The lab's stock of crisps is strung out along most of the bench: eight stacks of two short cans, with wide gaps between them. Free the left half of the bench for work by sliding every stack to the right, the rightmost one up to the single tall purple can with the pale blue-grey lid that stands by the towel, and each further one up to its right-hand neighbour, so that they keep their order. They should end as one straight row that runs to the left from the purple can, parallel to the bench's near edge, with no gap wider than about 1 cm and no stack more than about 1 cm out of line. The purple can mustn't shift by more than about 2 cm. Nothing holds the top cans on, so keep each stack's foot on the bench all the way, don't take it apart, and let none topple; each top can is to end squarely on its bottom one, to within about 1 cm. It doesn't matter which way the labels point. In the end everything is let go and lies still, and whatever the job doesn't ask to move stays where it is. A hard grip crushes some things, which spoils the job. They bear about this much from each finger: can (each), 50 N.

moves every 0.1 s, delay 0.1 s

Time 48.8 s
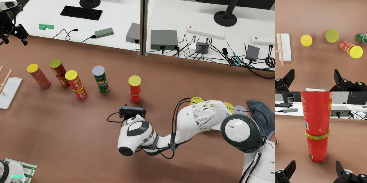C560 R496758377509547588600499491088e590661303 L359667408499600493599500490088e337609297

R501510539
R499513536
R497514532500497502500
R494513527501497501500
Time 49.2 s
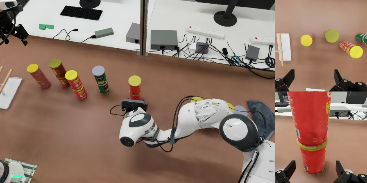C560 R499760387510548587599499489088e591664304 L359667408499600493599500490088e337609297

R493510521501497501500
R491507515502497501500
R490504512502496501500
R491502509502496501500
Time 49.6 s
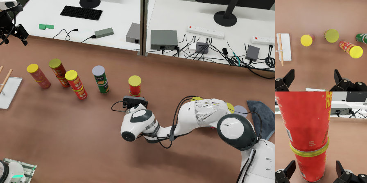C560 R499763393510549587599499488088e591668305 L359667408499600493599500490088e337609297

R492501508502496501500
R492500506502496500500
R492499505502497500500
R492498504502497500500
